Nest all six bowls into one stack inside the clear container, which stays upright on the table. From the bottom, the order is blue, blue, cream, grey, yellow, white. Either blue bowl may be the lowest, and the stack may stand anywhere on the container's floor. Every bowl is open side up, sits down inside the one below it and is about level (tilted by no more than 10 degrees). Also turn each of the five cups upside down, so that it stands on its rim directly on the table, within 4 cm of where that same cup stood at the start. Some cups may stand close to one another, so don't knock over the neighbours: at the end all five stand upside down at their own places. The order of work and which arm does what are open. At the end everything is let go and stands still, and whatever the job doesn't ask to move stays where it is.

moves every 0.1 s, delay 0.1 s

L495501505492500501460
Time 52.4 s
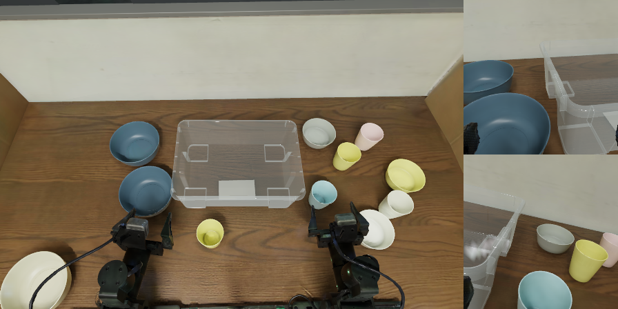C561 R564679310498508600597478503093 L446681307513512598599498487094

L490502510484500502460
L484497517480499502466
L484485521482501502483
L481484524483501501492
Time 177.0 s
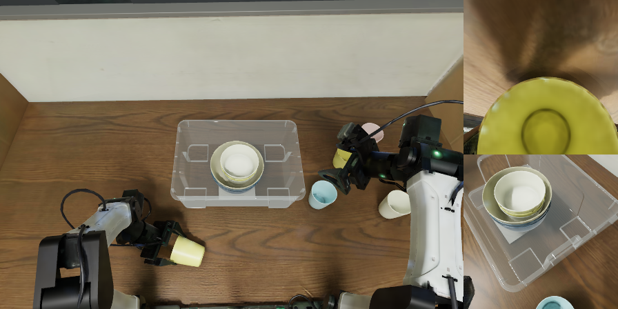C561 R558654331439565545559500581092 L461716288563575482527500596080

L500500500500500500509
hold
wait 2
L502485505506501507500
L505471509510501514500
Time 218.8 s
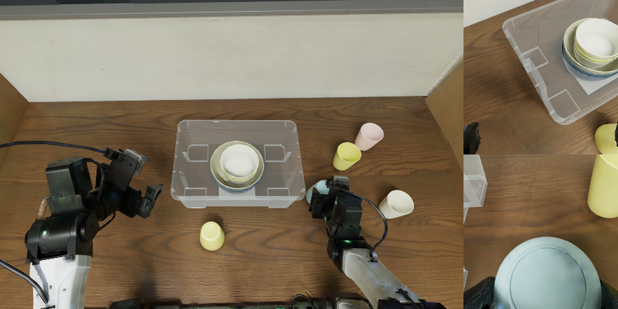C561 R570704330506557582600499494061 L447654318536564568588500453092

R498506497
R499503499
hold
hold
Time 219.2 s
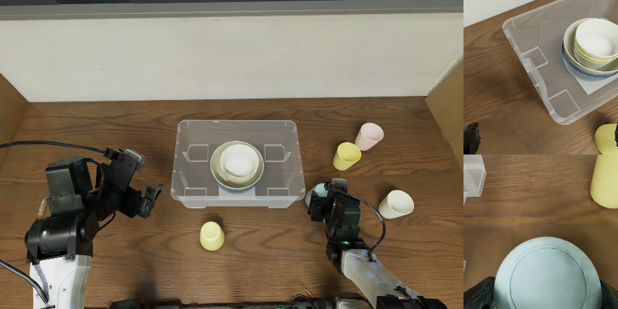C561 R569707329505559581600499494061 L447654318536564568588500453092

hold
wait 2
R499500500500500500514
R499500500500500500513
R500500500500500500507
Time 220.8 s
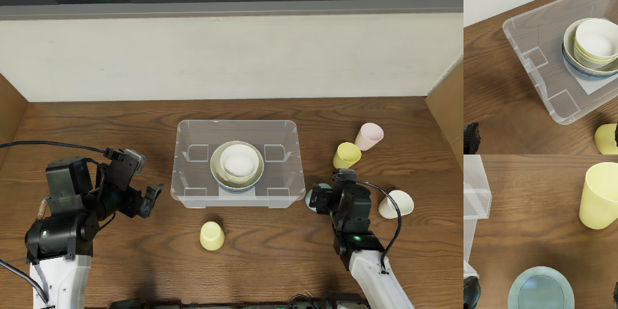C561 R572693331508558581600499491088 L447654318536564568588500453092

R535487525504508500500
R530488534505506499500
R529490539505506499500
R521490527504504500500
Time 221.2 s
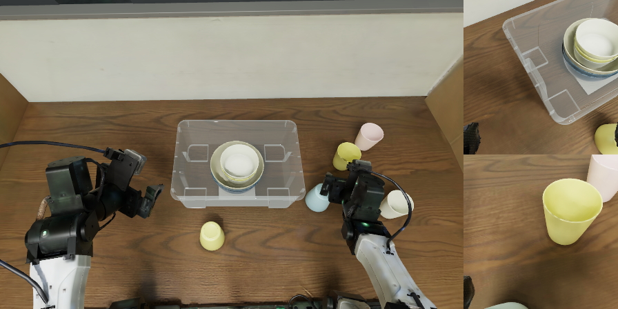C561 R583692338516556581598499481092 L447654318536564568588500453092

R520489527504504500500
R520487531506504499500
R521487534506504499500
R519489528505504500500
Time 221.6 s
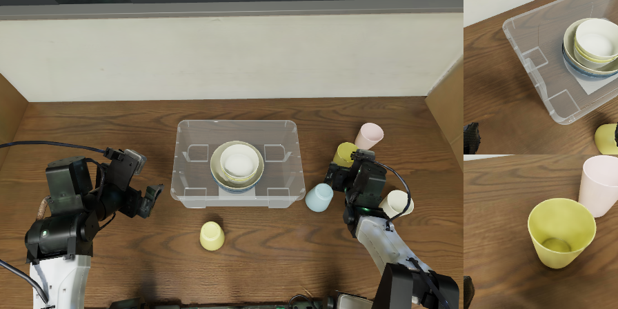C561 R587693347519555582598499478092 L447654318536564568588500453092

R517491523504504500500
R515492520504503500500
R514494517504503500500
R513494515504503500500
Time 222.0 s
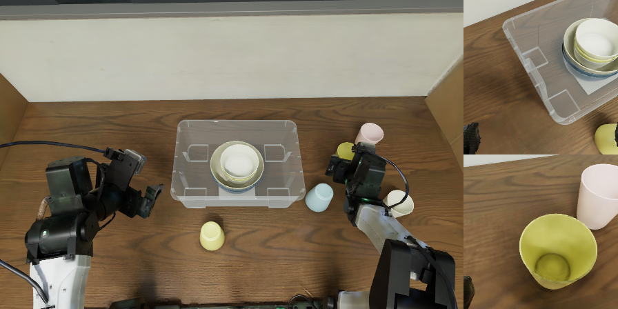C561 R590695353520554582597499477092 L447654318536564568588500453092

R512493514504503500500
R512492513504503500500
R512492513504503500500
R513493513503503500500
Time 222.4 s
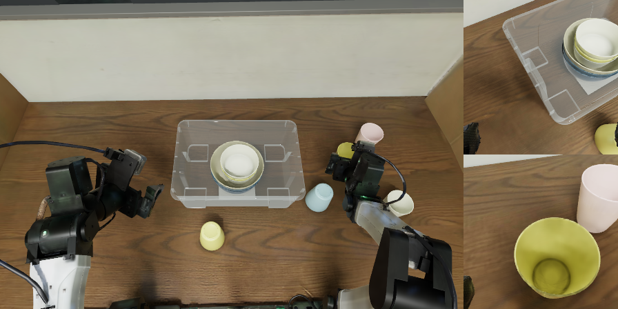C561 R591697356520553582597499477092 L447654318536564568588500453092

R512491511503503500500
R511489509503503500500
R510487508504503500500
R509487508504503500500
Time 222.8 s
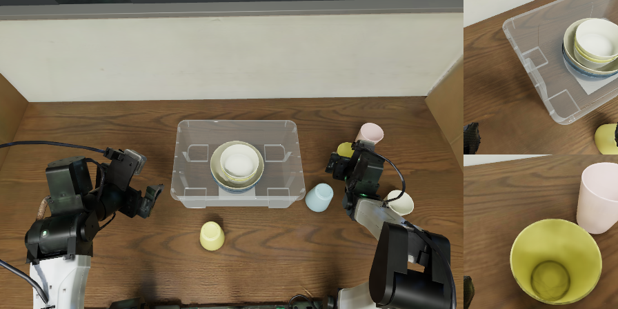C561 R591698357520553582597499477092 L447654318536564568588500453092

R509488507504503500500
R509489507503503500500
R508491505502502500500
R506495503
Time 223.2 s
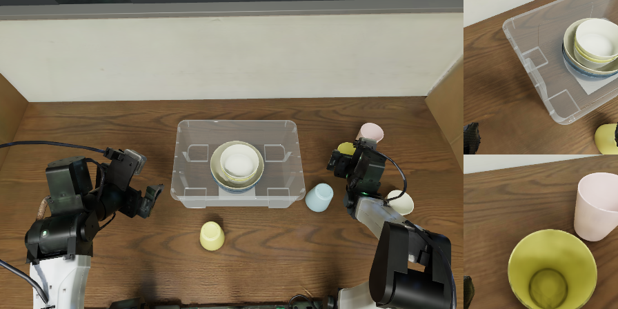C561 R593695358521551583597499476092 L447654318536564568588500453092

R503500500
hold
R500502499
hold
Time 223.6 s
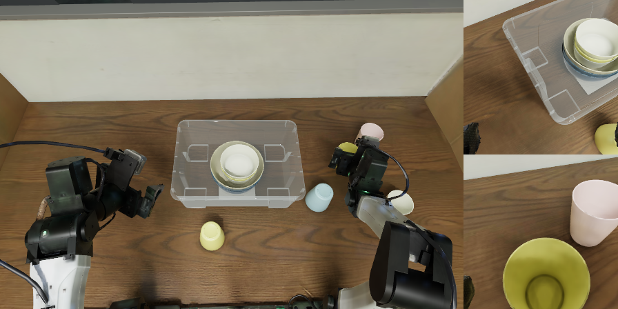C561 R594694359522550584597499475092 L447654318536564568588500453092

hold
hold
hold
R501507506
R503514513
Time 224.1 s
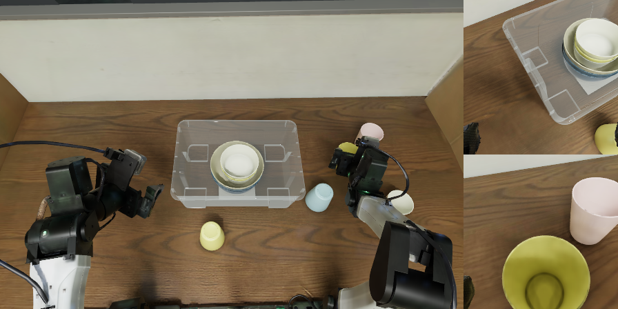C561 R594695359522551583597500475092 L447654318536564568588500453092

R504520515501500500500
R504521514
R503518511
R502516509
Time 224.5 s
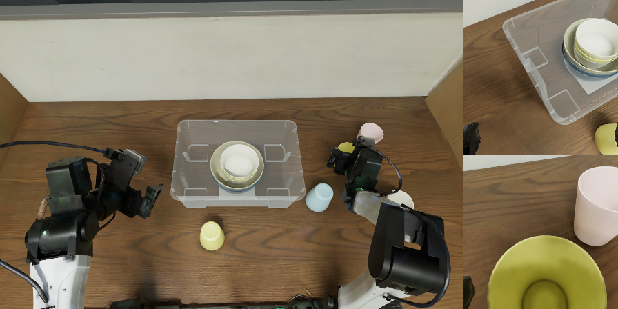C561 R595702363522551583597500475092 L447654318536564568588500453092

R501510506
R501507504
R500502503
R500500502
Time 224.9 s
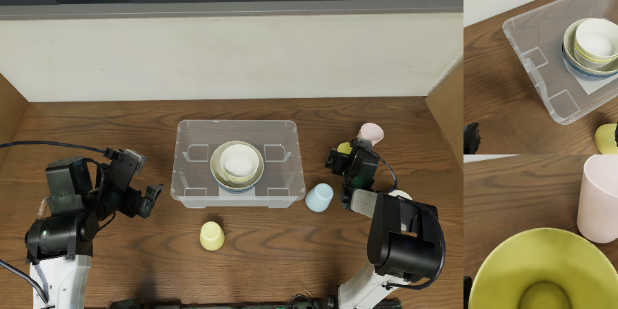C561 R596707365522551583597500474092 L447654318536564568588500453092

R500498502
R500497502
R500498502501500500495
R500498502501500500495
R500499501501500500492
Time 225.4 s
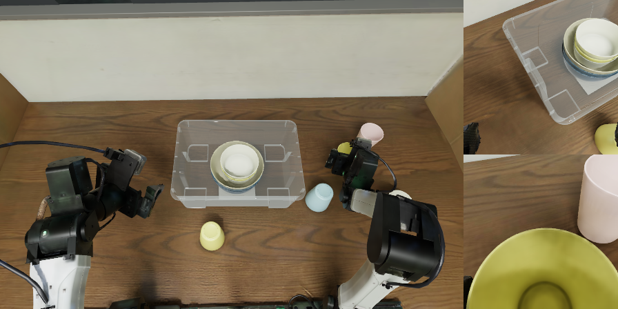C561 R596707365522551583597500474089 L447654318536564568588500453092

R500499500501500500492
R499500500500500500492
R499501499500500500492
R500501499500500500492
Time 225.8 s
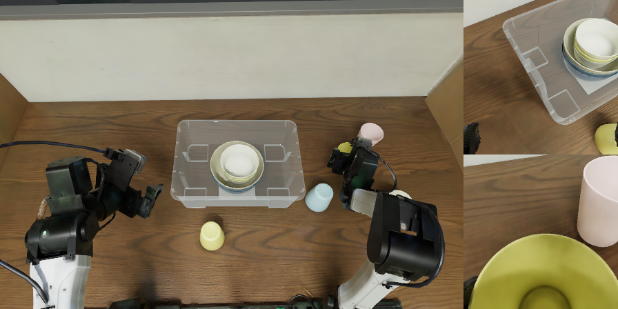C561 R596706366522550584597500474078 L447654318536564568588500453092

R500502499500500500492
R499502499499500500495
R499502499499500500495
R501477503503500499506
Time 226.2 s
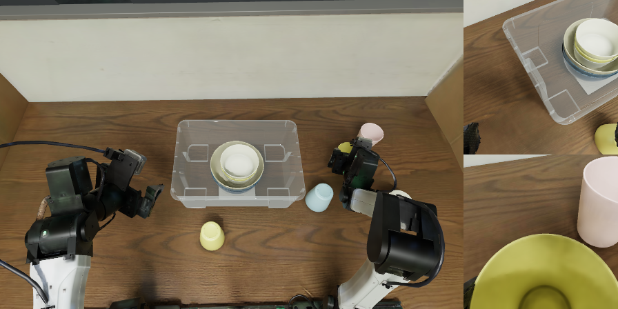C561 R596706366522550584597500474076 L447654318536564568588500453092

R502452507507500498500
R501441506507500498500
R502432506508500497500
R501435502506500498500
